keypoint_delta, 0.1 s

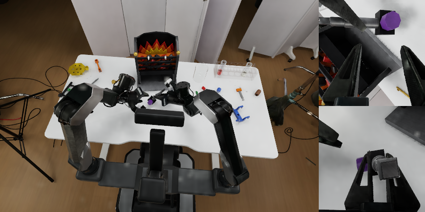R -6 831 544, -84 37 40, 53 40 75, 17. L -75 807 514, 57 72 40, -67 69 -29, 49. Camera 902, 1 87 50, 100 -1 0

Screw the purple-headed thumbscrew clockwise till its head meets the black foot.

R503484511512526496493509474 L496491513507507475504500500
